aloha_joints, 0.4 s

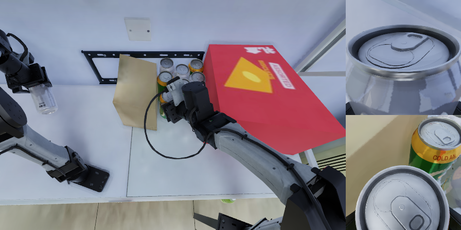R joints 49 103 70 -3 -4 -4, 326 84 150, 47 65 -59, 82 -58 2, 67. L joints 50 96 78 -61 1 5, 225 570 125, 14 12 -98, 70 -72 1, 67. Camera 7 0 693, 44 9 -89, 32 -95 6
[0.867, 1.674, 1.360, -1.070, 0.025, 0.094, 0.68, 0.862, 1.793, 1.217, -0.055, -0.068, -0.074, 0.68]

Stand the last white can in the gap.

[0.764, 1.325, 1.196, -0.808, 0.071, 0.052, 0.26, 0.863, 1.866, 1.170, 0.044, -0.088, -0.075, 0.27]
